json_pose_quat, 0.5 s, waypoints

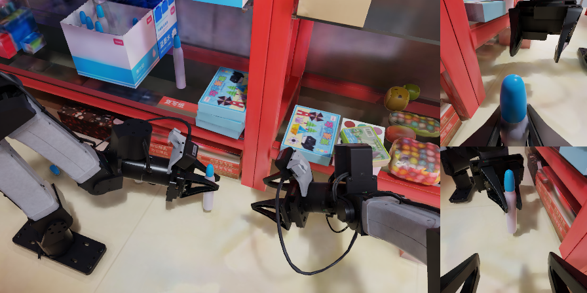R 206 -63 133, 0 93 -38, 100 -2 -6, 68. L 206 48 118, 29 -93 -23, -95 -31 3, 21. Camera -221 -142 736, 63 25 -74, 38 -93 0
{"right": {"position": [0.206, -0.063, 0.133], "rotation": [0.406, -0.606, -0.568, -0.381], "gripper": 0.068}, "left": {"position": [0.206, 0.048, 0.118], "rotation": [0.376, 0.639, -0.453, 0.495], "gripper": 0.021}}

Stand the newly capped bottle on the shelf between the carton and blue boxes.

{"right": {"position": [0.170, -0.058, 0.158], "rotation": [0.437, -0.571, -0.543, -0.434], "gripper": 0.069}, "left": {"position": [0.214, 0.120, 0.157], "rotation": [0.313, 0.676, -0.359, 0.562], "gripper": 0.000}}
